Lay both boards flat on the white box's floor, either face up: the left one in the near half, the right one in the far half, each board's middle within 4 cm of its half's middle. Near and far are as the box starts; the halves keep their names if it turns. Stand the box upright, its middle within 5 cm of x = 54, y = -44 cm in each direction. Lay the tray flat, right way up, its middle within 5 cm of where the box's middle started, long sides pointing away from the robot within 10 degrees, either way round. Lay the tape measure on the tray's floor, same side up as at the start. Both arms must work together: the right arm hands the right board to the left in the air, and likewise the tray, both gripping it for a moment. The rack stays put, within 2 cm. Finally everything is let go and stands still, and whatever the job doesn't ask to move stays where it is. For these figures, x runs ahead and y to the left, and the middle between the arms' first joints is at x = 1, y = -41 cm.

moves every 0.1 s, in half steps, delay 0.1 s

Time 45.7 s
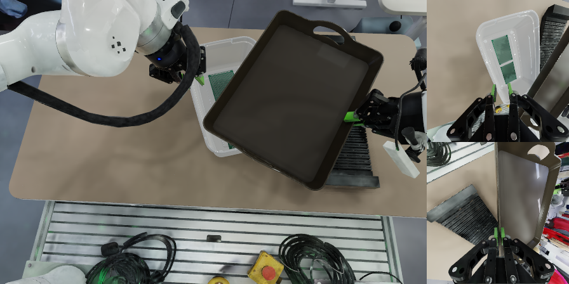C570 R576639316454584529428446543007e657570191 L493642342540592501592460505031e410553241

L541458531498534490500
L539460530498534490500
L542458529496534490500
L542456529496534490500
L541456531496534490500
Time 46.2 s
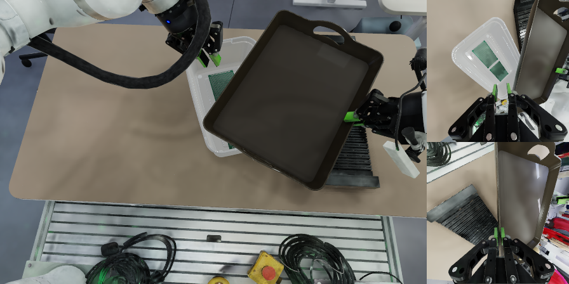C570 R576639316454584529428446543007e657570191 L503631349546588485585452477028e416559254

L542468524498532490500
L538482518497526492500
L533490510498520495500
L519492506500512496500
L512502503
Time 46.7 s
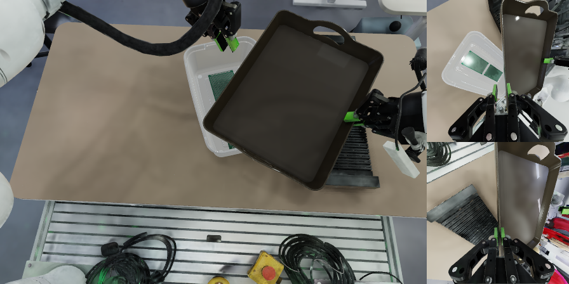C570 R576639316454584529428446543007e657570191 L512626354547584473574446459028e422570267

L510512496
L515516496498502499500
L512514497
L512510498501504498500
L512508497
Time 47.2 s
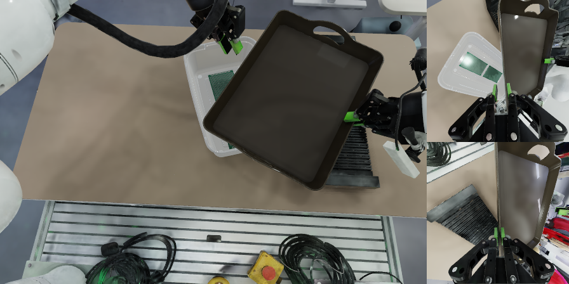C570 R576639316454584529428446543007e657570191 L514628354547584472573445458028e423571269

L512510497
L507508499
L504502500
hold
hold
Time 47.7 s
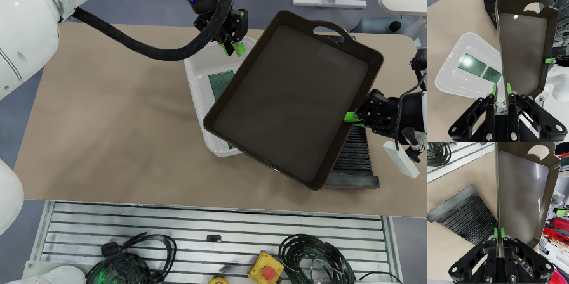C570 R576639316454584529428446543007e657570191 L516629353547584472572445457028e424571269

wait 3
L511514494
L520526489
L520526489
L512520492
L507514494
L509516493
